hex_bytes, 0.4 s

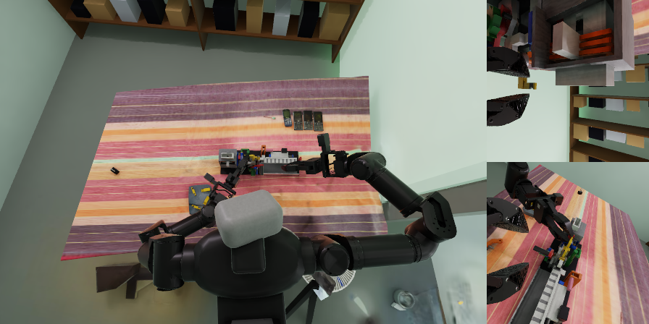R 179 1032 300, -72 67 19, 68 61 42, 48. L 3 1128 372, 52 0 85, 1 -100 0, 25. Camera 1286, -1 96 30, 100 2 0

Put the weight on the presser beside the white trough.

80080080080080080077981B7F26DC81F8007F98A4
